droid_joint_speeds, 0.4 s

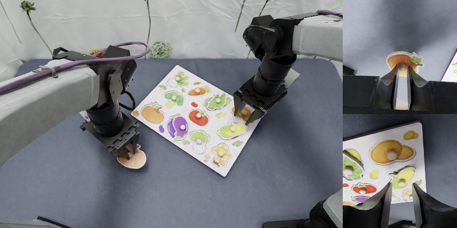R joints 13 105 70 -58 2 66, 285 -157 51, -3 -3 -100, -80 -60 4, 32. L joints -21 86 52 -56 0 -66, 199 140 60, 0 0 -100, 70 -71 0, 13. Camera -8 72 584, 50 -7 -86, -7 -100 4

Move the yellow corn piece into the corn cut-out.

[0.09, -0.07, -0.20, 0.17, -0.01, 0.16, 0.62, 0.00, 0.00, 0.00, 0.00, 0.00, 0.00, 1.00]
